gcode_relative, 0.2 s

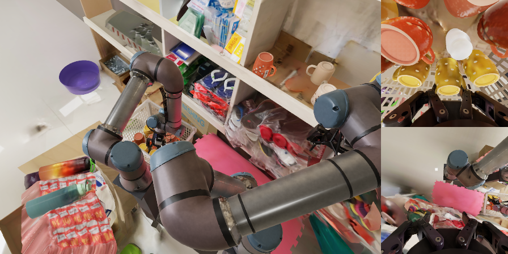R 253 -344 1077, 0 0 -100, -1 100 0, 88. L 271 431 331, -64 -3 -77, 5 -100 0, 61. Camera -248 -144 1723, 49 28 -82, 49 -87 0

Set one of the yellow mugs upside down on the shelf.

T2 G91 G1 X9.9 Y-1.2 Z30.6 A-0.8 B0.2 C-6.5 S19.9
